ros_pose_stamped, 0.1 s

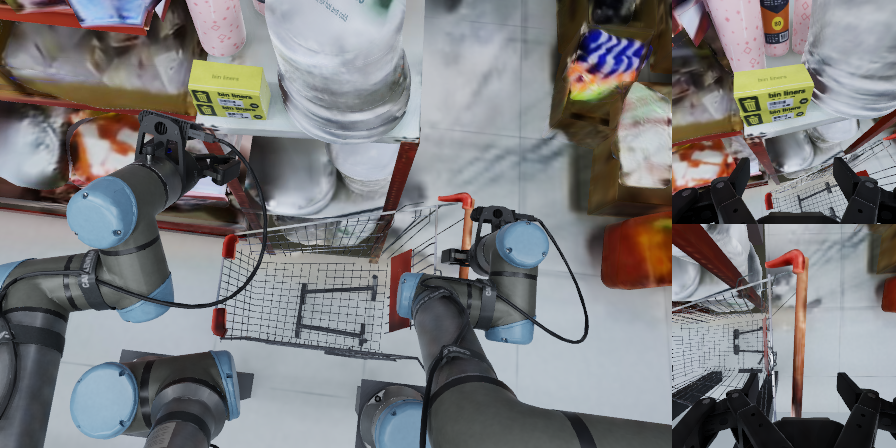R 349 -383 -163, 13 0 -99, 1 -100 0, 88. L 430 145 114, 67 -13 -73, -18 -98 1, 88. Camera 88 -114 893, 28 3 -96, 12 -99 0
right_pose: {position: {x: 0.3489, y: -0.3828, z: -0.1631}, orientation: {x: 0.998, y: 0.004, z: 0.065, w: 0.001}}
right_gripper: {position: 0.0876}
left_pose: {position: {x: 0.4300, y: 0.1454, z: 0.1143}, orientation: {x: 0.927, y: -0.083, z: 0.363, w: 0.036}}
left_gripper: {position: 0.0876}

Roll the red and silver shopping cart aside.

right_pose: {position: {x: 0.3469, y: -0.3852, z: -0.1733}, orientation: {x: 0.998, y: 0.004, z: 0.059, w: 0.002}}
left_pose: {position: {x: 0.4316, y: 0.1408, z: 0.1102}, orientation: {x: 0.926, y: -0.087, z: 0.366, w: 0.037}}
